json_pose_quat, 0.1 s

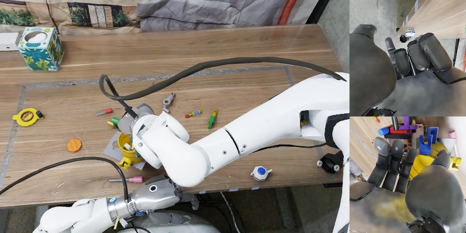R 406 63 171, -9 26 -96, 95 30 -1, 73, tips -64 121 240, -62 214 239, -92 134 186, -105 129 163, -107 127 139. L 236 -73 65, -7 -63 -77, 70 -58 41, 22, tips -70 145 218, -69 178 218, -36 153 135, -15 153 131, 1 157 123. Camera 23 -17 876, 55 -3 -84, -5 -100 0
{"right": {"position": [0.406, 0.063, 0.171], "rotation": [0.116, -0.586, -0.798, -0.078], "gripper": 0.073, "thumb": [-0.064, 0.121, 0.240], "index": [-0.062, 0.214, 0.239], "middle": [-0.092, 0.134, 0.186], "ring": [-0.105, 0.129, 0.163], "little": [-0.107, 0.127, 0.139]}, "left": {"position": [0.236, -0.073, 0.065], "rotation": [0.298, 0.876, 0.345, -0.158], "gripper": 0.022, "thumb": [-0.070, 0.145, 0.218], "index": [-0.069, 0.178, 0.218], "middle": [-0.036, 0.153, 0.135], "ring": [-0.015, 0.153, 0.131], "little": [0.001, 0.157, 0.123]}}

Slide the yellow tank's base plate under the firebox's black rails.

{"right": {"position": [0.409, 0.063, 0.171], "rotation": [0.115, -0.585, -0.799, -0.080], "gripper": 0.029, "ring": [-0.105, 0.129, 0.162]}, "left": {"gripper": 0.023, "index": [-0.068, 0.177, 0.218]}}
